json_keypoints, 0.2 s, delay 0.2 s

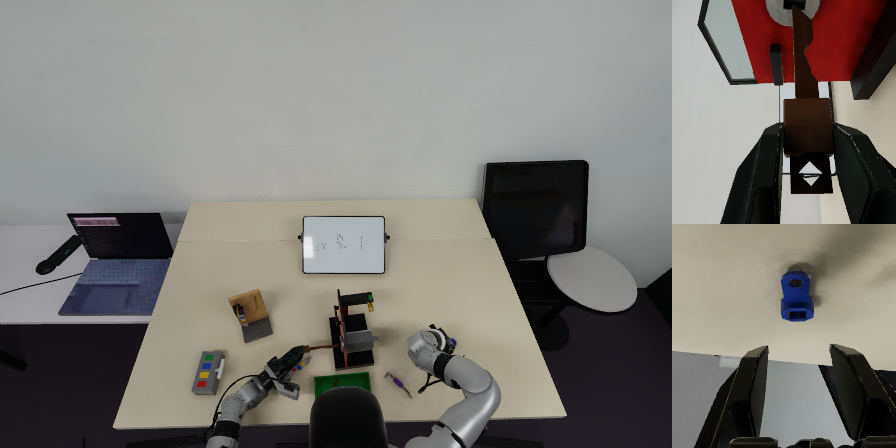R 319 -314 54, 25 -62 -75, 91 41 -3, 38. L 303 105 94, 63 -78 0, 3 2 -100, 26. Camera -55 12 1009, 67 -2 -75, -5 -100 -2
{"right": {"points": [288.8, -240.1, 143.1, 292.6, -326.0, 54.5, 345.6, -302.3, 52.9]}, "left": {"points": [227.1, 198.0, 93.9, 303.3, 105.1, 71.4, 302.0, 104.3, 117.2]}}

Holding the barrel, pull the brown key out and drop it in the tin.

{"right": {"points": [289.1, -240.0, 143.2, 292.6, -326.0, 54.6, 346.0, -302.2, 52.9]}, "left": {"points": [228.0, 195.0, 95.0, 304.3, 102.4, 85.6, 303.7, 102.0, 105.6]}}
